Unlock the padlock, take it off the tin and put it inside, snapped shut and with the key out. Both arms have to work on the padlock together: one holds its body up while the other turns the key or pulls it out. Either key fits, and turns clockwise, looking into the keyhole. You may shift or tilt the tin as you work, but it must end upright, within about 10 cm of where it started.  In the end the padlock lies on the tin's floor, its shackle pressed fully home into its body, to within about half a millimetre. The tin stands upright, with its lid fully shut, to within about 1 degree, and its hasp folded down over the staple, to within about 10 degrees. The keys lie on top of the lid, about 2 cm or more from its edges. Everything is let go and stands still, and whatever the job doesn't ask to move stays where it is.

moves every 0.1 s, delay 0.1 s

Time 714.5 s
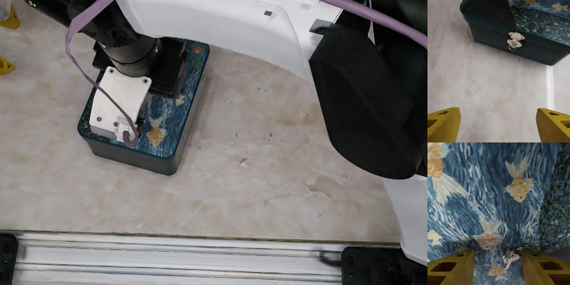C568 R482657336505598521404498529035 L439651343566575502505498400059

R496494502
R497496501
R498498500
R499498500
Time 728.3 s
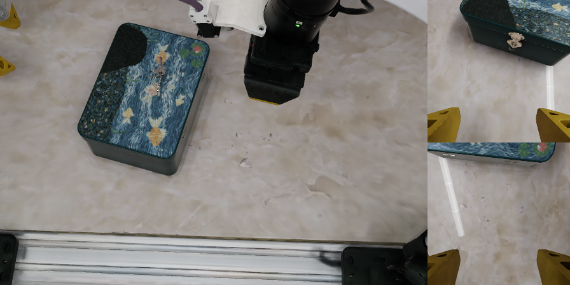C568 R519640330483598503518500598059 L439651343566575502505498400059

R520501502500504503500
R515502501500502503500
R514504500499502502500
R516504500499502502500
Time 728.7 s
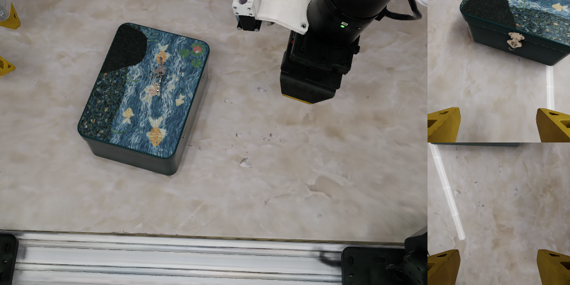C568 R527639330480598506525499597059 L439651343566575502505498400059

R514503500499502502500
R511504499
R509505498498500501500
R508505498498500501500
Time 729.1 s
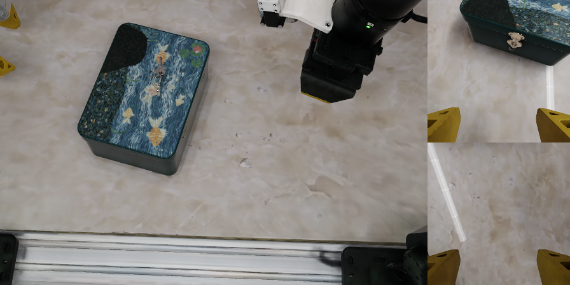C568 R532638330479597508528498596059 L439651343566575502505498400059

R508504498
R508504498498501501500
R507504498
R504505497
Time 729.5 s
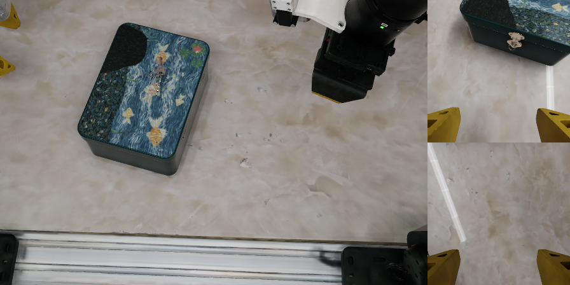C568 R535638330478597509530498595059 L439651343566575502505498400059

R501505498
R500506498
R500506499
R500506499
R499505499
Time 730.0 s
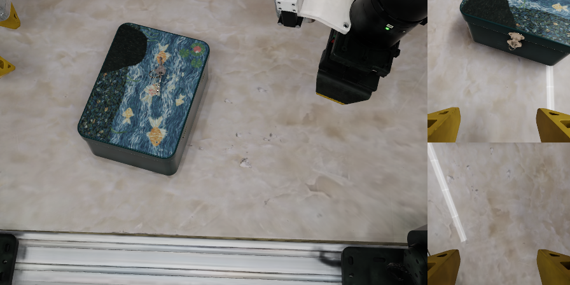C568 R536638330478597508530498595059 L439651343566575502505498400059

R499505499
R499504500
R499503501
R499502502
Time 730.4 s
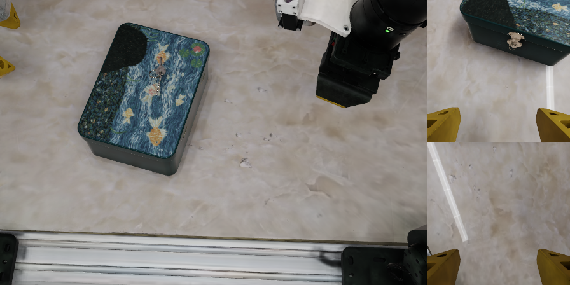C568 R536639329478597507530500596059 L439651343566575502505498400059

R499502502
R500502502
R500501502
hold
hold
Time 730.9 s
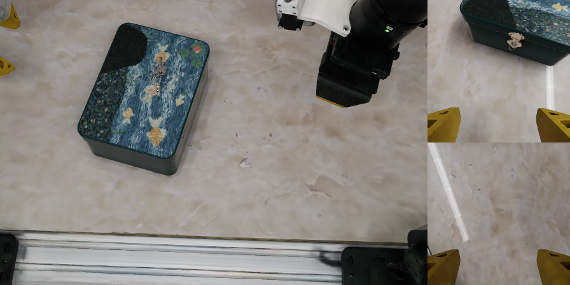C568 R536639329478597506530501596059 L439651343566575502505498400059

hold
hold
hold
hold
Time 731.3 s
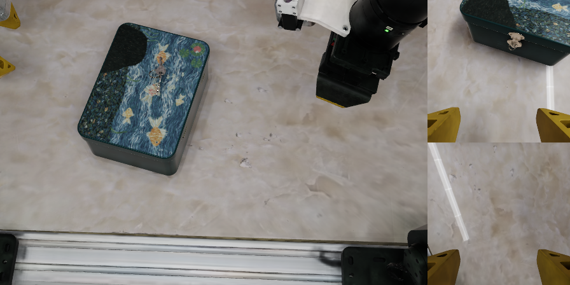C568 R536639329478597506530501596059 L439651343566575502505498400059

hold
hold
hold
hold
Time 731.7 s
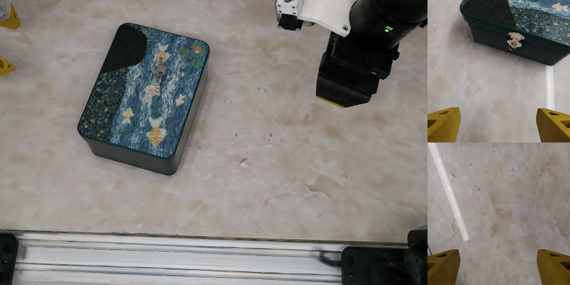C568 R536639329478597506530501596059 L439651343566575502505498400059

hold
hold
hold
hold
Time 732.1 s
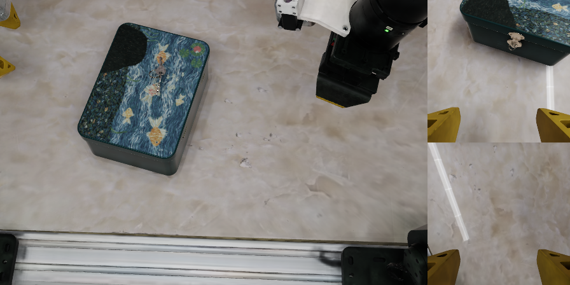C568 R536639329478597506530501596059 L439651343566575502505498400059

done
